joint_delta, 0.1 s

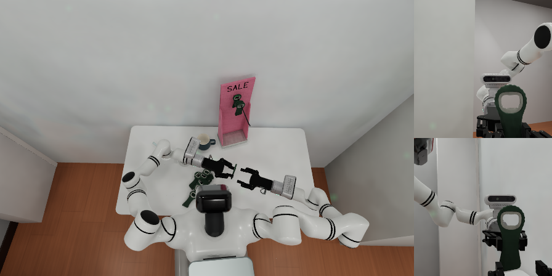R joints -8 62 -130 -93 -1 -67 42, 230 -135 365, 36 93 1, 93 -36 0, 51. L joints -50 -97 -56 -57 -151 79 -78, 243 -89 392, -37 -93 0, -93 37 3, 29. Camera -107 21 1411, 46 0 -89, -3 -100 -1

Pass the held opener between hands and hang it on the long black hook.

R504498497504493493499501 L500500500500500500500471
